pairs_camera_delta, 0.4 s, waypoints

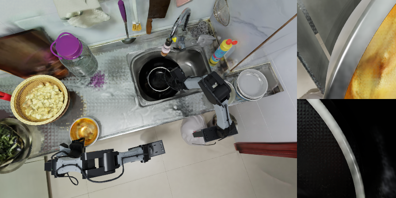R 158 -109 1239, -29 -5 96, 82 50 28, 46. L -379 262 1001, 6 -31 95, 8 -95 -31, 63. Camera 1085, 0 -23 -97

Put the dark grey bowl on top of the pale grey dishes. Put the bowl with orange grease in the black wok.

R: position x=-13 y=-6 z=+25 rotation rx=+0.5 ry=+0.0 rz=+0.0 grip=+1 | L: position x=+0 y=+0 z=+0 grip=+1
